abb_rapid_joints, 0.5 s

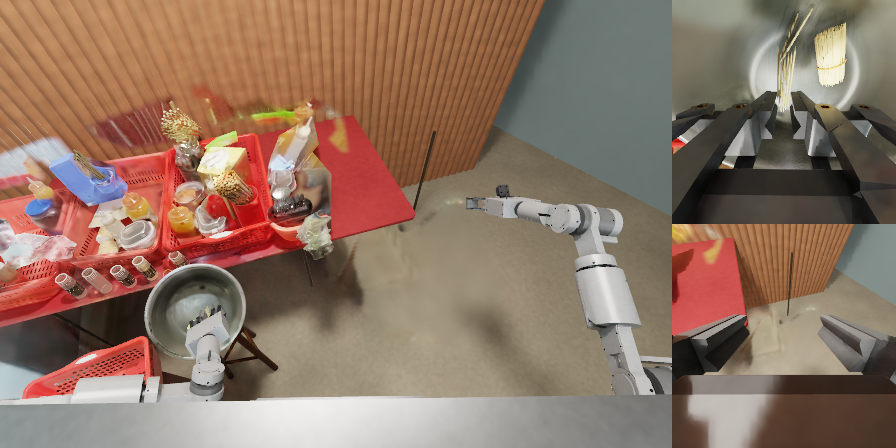R joints 108 -84 -66 -81 13 53 -8, 750 -438 218, 74 2 -67, 2 -100 0, 74. L joints 81 86 -24 -72 32 87 55, 478 384 61, 63 38 -67, -54 84 -3, 15. Torso joints 31. Base. Camera 105 -3 946, 61 1 -79, -1 -100 -2
T_ROB_R: MoveAbsJ [108.2,-84.1,-65.6,-80.7,12.8,53.0,-8.4], vmax, fine, tool0;
T_ROB_R: g_MoveTo 74.2;
T_ROB_L: MoveAbsJ [81.4,85.7,-23.9,-72.4,32.1,86.6,54.6], vmax, fine, tool0;
T_ROB_L: g_MoveTo 14.7;
Set_torso [30.8];
Set_base [0.0,0.0,0.0];

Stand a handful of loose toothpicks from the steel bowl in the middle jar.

T_ROB_L: MoveAbsJ [82.4,86.6,-18.3,-66.4,42.2,91.2,48.8], vmax, fine, tool0;
T_ROB_L: g_MoveTo 9.7;
Set_base [-0.2,-0.1,0.0];
